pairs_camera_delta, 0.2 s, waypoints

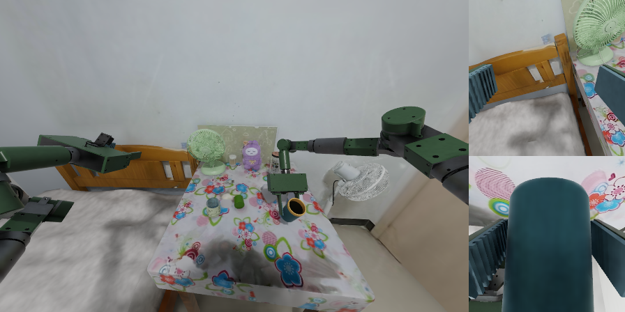R 223 224 530, 2 98 -22, 100 0 7, 64. L -379 -18 451, -3 -10 99, 94 33 6, 86. Base. Camera 548, 0 -88 -47

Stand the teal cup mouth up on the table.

R: position x=-3 y=+51 z=-50 rotation rx=-20.0 ry=+4.7 rz=+0.3 grip=-19 | L: position x=+0 y=+0 z=+0 rotation rx=+0.0 ry=+0.0 rz=-0.1 | base forward=+0 left=+0 turn_left=+0.0
